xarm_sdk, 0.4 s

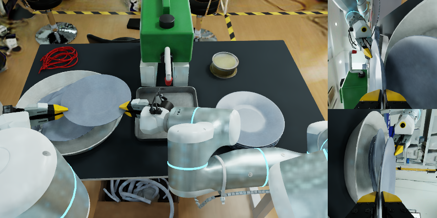R 662 157 106, 35 87 -34, 13 31 94, 5. L 652 355 105, 37 -90 -24, -11 21 -97, 3. Camera 57 38 845, 63 -2 -78, -2 -100 1
right.set_servo_cartesian([661.7, 157.3, 105.5, 109.7, -0.1, 158.0])
right.set_gripper_position(28)
left.set_servo_cartesian([652.5, 355.2, 105.1, -103.7, -0.9, -157.2])
left.set_gripper_position(18)

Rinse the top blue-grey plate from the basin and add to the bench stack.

right.set_servo_cartesian([660.3, 133.7, 105.5, 109.6, -0.4, 157.6])
right.set_gripper_position(0)
left.set_servo_cartesian([649.2, 330.7, 105.5, -103.5, -1.2, -157.3])
left.set_gripper_position(0)
